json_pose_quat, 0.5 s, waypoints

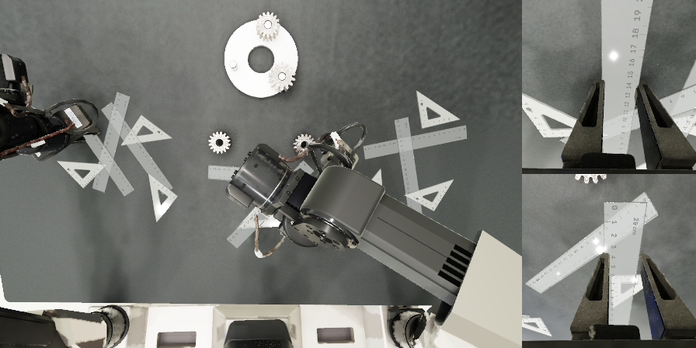R 284 -56 77, 4 -2 -100, -69 -73 -2, 27. L 372 349 12, 0 0 -100, 56 -83 0, 27. Camera 380 -3 563, -16 1 -99, 1 -100 -1
{"right": {"position": [0.284, -0.056, 0.077], "rotation": [0.000, 0.929, -0.369, 0.021], "gripper": 0.027}, "left": {"position": [0.372, 0.349, 0.012], "rotation": [0.000, 0.957, 0.291, 0.002], "gripper": 0.027}}

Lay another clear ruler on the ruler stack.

{"right": {"position": [0.284, -0.054, 0.064], "rotation": [0.015, 0.700, -0.713, 0.026], "gripper": 0.014}, "left": {"position": [0.370, 0.348, 0.064], "rotation": [0.000, 0.957, 0.290, 0.001], "gripper": 0.015}}
